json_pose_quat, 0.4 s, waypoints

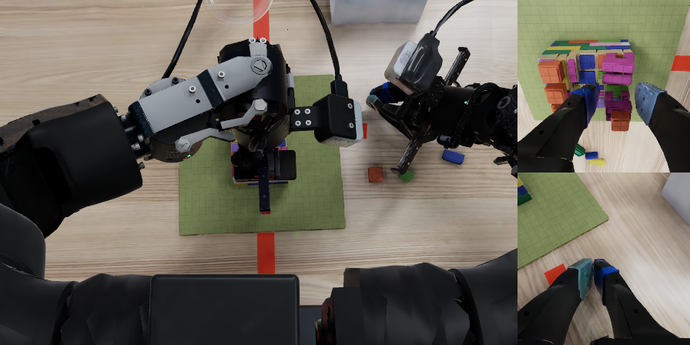R 322 -135 26, 41 67 -62, 85 -53 0, 0. L 241 -8 69, 0 -6 -100, -100 -1 0, 30. Camera -15 -2 849, 29 1 -96, -3 -100 -1
{"right": {"position": [0.322, -0.135, 0.026], "rotation": [0.214, -0.786, -0.437, -0.381], "gripper": 0.000}, "left": {"position": [0.241, -0.008, 0.069], "rotation": [0.024, 0.710, -0.704, 0.022], "gripper": 0.030}}

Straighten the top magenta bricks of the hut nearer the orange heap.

{"right": {"rotation": [0.214, -0.786, -0.438, -0.381]}, "left": {"position": [0.241, -0.008, 0.071]}}
